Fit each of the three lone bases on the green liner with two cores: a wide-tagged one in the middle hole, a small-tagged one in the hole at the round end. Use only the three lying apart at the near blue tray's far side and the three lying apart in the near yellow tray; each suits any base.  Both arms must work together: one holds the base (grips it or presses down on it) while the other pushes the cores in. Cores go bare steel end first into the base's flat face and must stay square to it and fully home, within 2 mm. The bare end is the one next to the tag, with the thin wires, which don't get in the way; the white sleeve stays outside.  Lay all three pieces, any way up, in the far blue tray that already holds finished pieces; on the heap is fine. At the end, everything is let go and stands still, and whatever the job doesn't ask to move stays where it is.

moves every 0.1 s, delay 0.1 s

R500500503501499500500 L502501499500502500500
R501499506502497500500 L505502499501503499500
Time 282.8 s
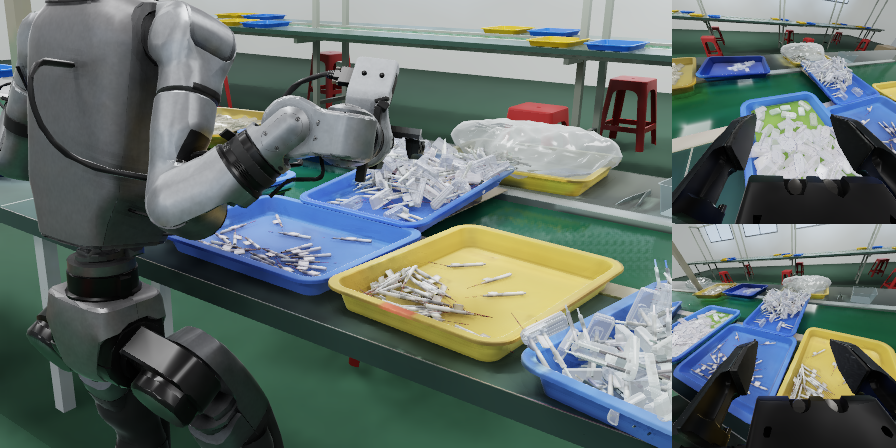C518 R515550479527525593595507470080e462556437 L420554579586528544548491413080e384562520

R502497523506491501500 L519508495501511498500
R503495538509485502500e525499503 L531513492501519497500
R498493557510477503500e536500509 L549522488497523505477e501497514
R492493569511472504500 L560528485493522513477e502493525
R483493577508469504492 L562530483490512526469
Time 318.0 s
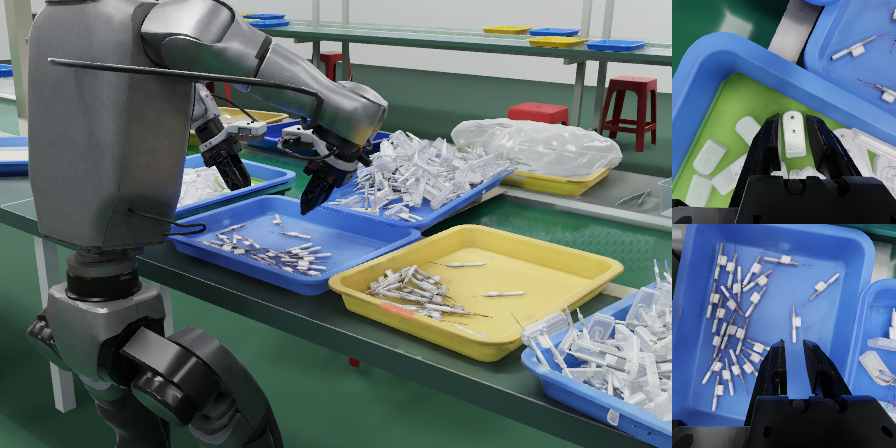C518 R490586526455586523548501588020e505538470 L461593572547587486476497403027e402539556

L500497505
L501492504
L501487503
L501478501
L502472499
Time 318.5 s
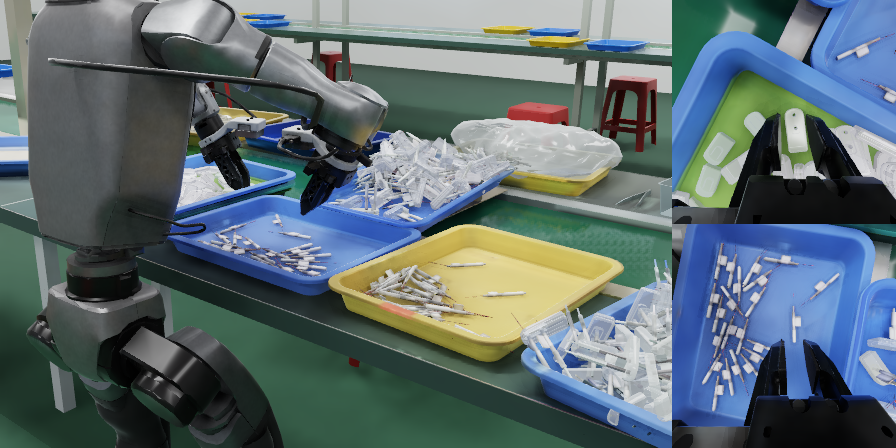C518 R490586526455586523548501588020e505538470 L461590574547587489479499402027e400537556

L496471498498498495500
L491474497497496492500
L484480498497492487512e467500490
L482484499497490485512e463503485
L488484501499492486507
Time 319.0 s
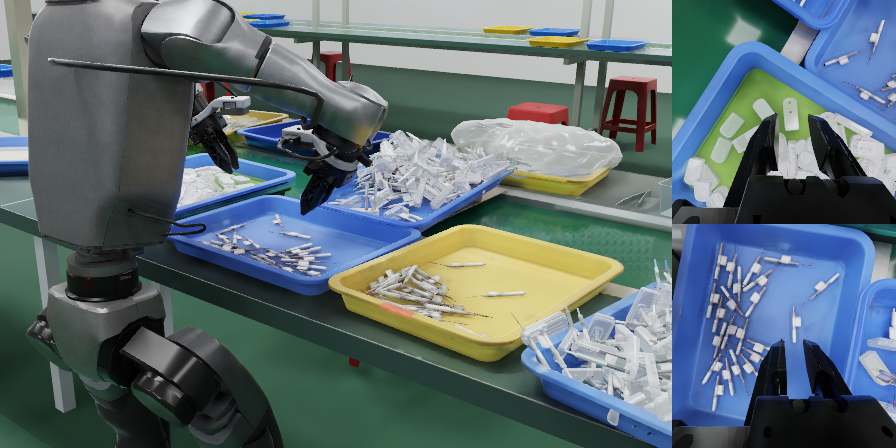C518 R490586526455586523548501588020e505538470 L455583574554583489487496401034e393534555

L498481504502496489500
L503488501502499493500
L502494500501500497500
L502497499
L501498499
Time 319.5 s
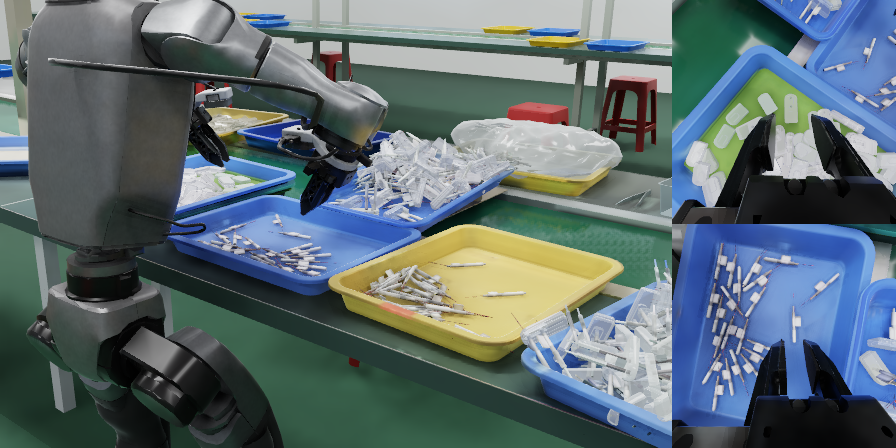C518 R490586526455586523548501588020e505538470 L452579574563577494492498400038e386534552

L501498499
L500498499
hold
hold
hold
hold
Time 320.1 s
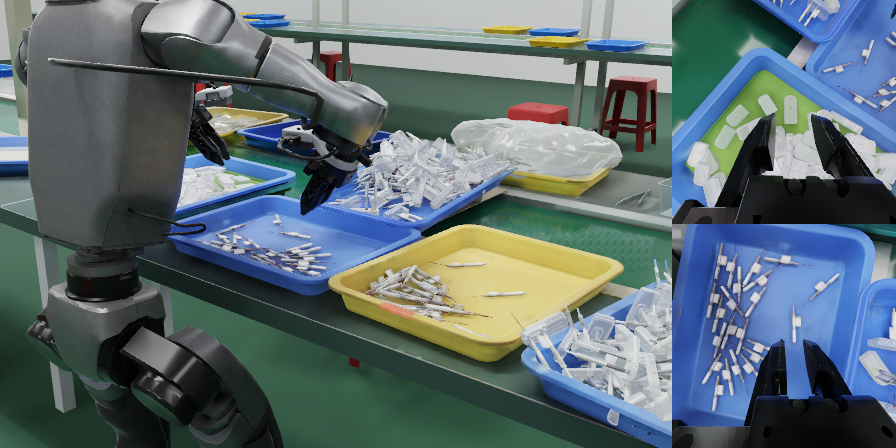C518 R490586526455586523548501588020e504538471 L453579574564577494492498400038e386535552

hold
R498504503500499500500 L502506500499499500490
R495508506 L505510499499498500490
R494516507500498500500 L505520499499498500494
R495522507 L504527499
R498524504 L502530500
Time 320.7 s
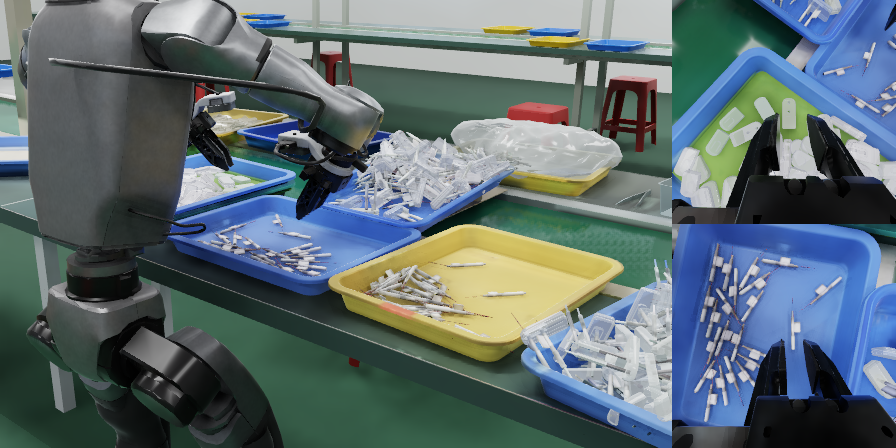C518 R488590529454586522546502589020e503540473 L455582573565576493493497400029e387537552

R500523502 L500529501
R501519499 L498523501
R500516498 L499518501
R500510497 L499511500
R499506497 L499508499
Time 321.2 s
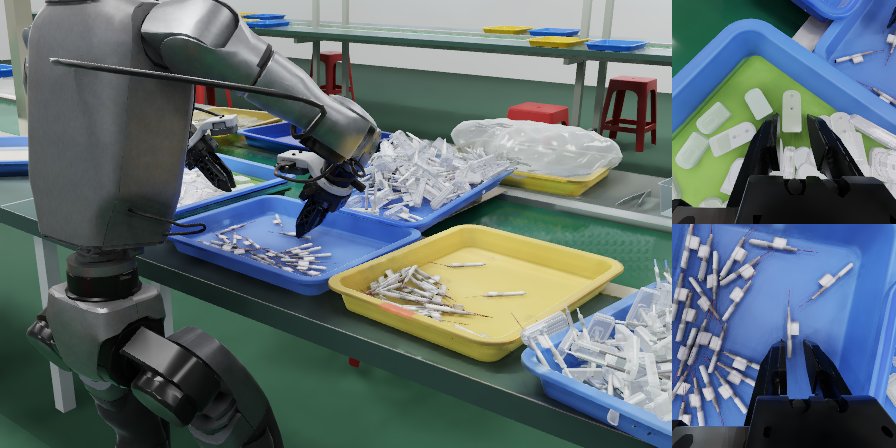C518 R488597530455586523546501589020e501543475 L455591574565576494494497400028e389541550

R499503497500500500480 L498505499501499501472
R499503497500500500480 L499504499500499501472
R499503496499500500490 L500502498500500501481
R499503496 L499503498499500501481
R499503496 L499503498500500501481
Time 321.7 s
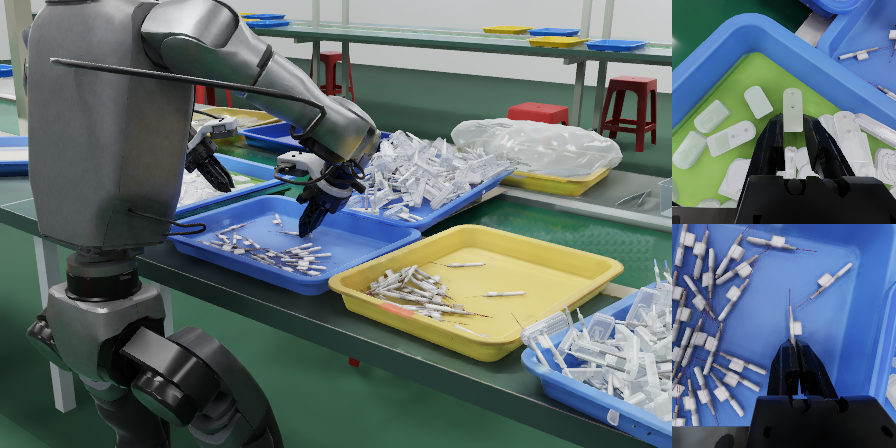C518 R488597531455586524546499589004e501543475 L455592574565576495495498400020e389542550

R499503496 L499502498
R499497497 L500496498
R500491497 L500491499
R500480498 L499479499
R501469503 L501469501
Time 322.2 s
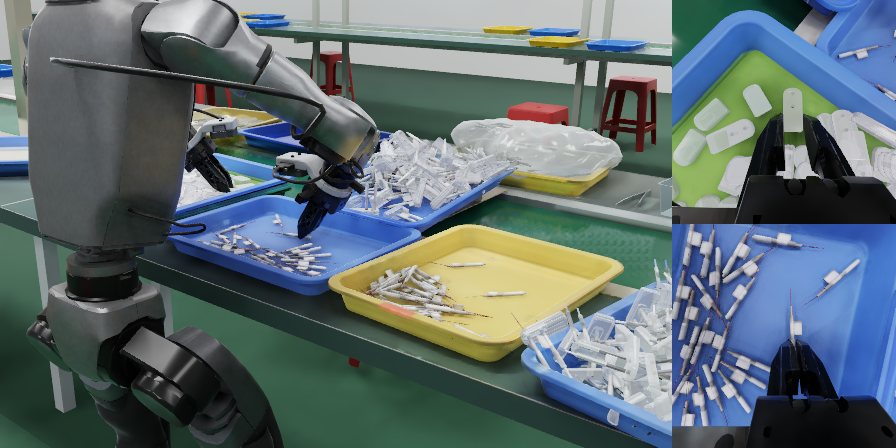C518 R488597528456587521546502589004e502542474 L454591574563578496495498400020e389540551

R499462508504502503497 L504464504505500499490
R499460512505504505497 L505467505509499501490
R498465516507510510497 L508474512521498503490
R498468521509515514497 L510480518532497505490
R498470524510520519497 L514480522542497505490
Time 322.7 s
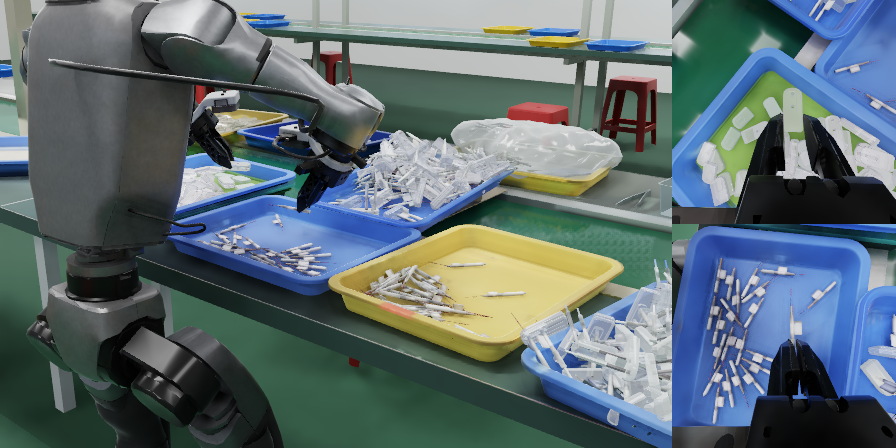C518 R487586529451583526552505585004e504540472 L456580576561579508497513401020e388536552

R500470525510523522497 L516478523548498504490e515512502
R500468525510524524497 L519473521550500501490e516515500
R502467524509524525497 L520468519552501498490
R503466523508522526497e492513500 L522463514552503494490
R504465522508521527497e491514502 L525461507551505491490
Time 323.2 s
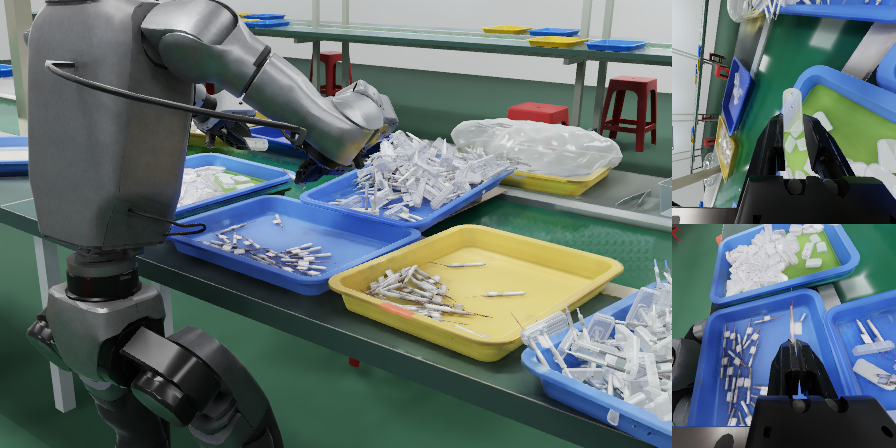C518 R486576537439558553575522562004e501544470 L464570585558552562497578437020e395542552

R506464520507520527497 L527460499549508487490
R507464518506518528497 L529460493548509485490
R505463516506516529497 L528461485547511483490
R505464514506515531497 L526464478545513482490
R505463511506512531497 L523465472544515480490
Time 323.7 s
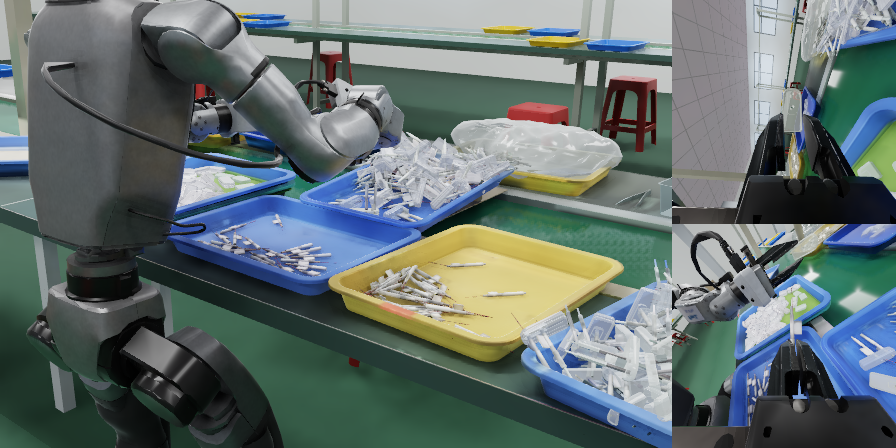C518 R486565543437532571575549545004e498548471 L475556583570496571511599494020e400547551

R505463510506509531497 L521469467542516479490
R503466512505506525497 L517476466536515481490
R499470514505504520497 L513481468531514483490
R494476519504502512497 L507487477521510489490
R490480523504501506497 L504492485513507493490
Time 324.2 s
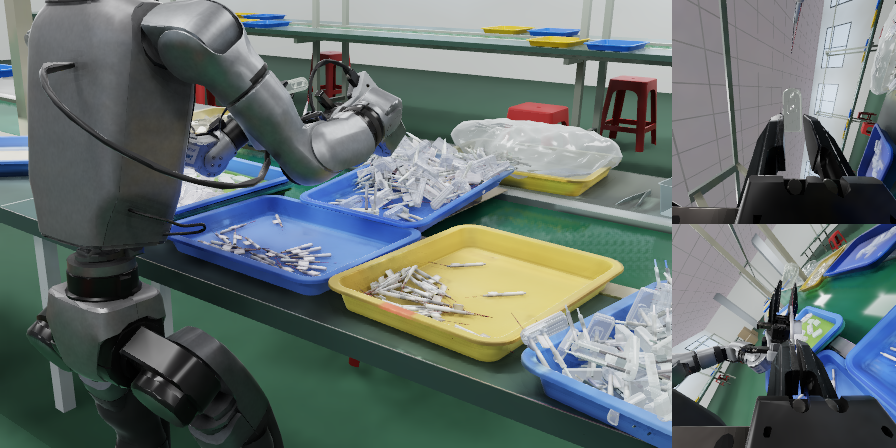C518 R486555548439504579555574539004e495551475 L482545571572442539542581541020e407552548

R491485521503500502497 L502495492506504497490
R492488518 L503496495503503498490
R495490511 L503497496
R496491507 L503497497
R498492504 L503497496
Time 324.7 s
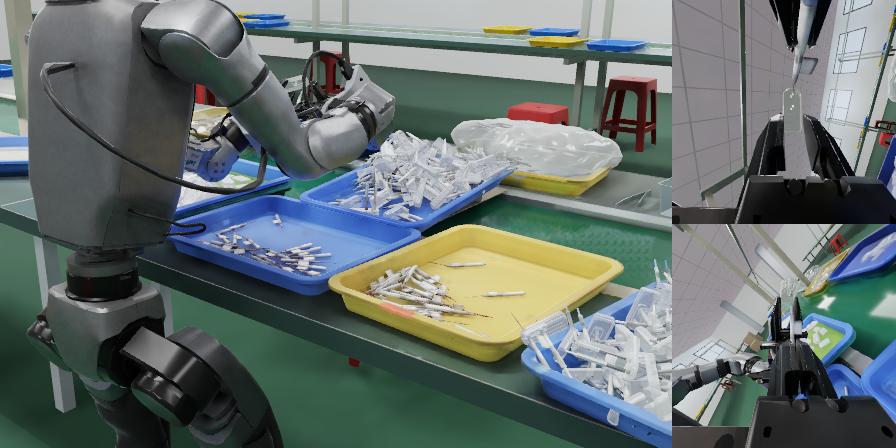C518 R484553554440502580553575538004e493551479 L482544569571439535545578544020e408552548

R498491504503499499497 L502498497
R497491504503499499497 L501499498
R497491503503499499497
R498493502
R498494501
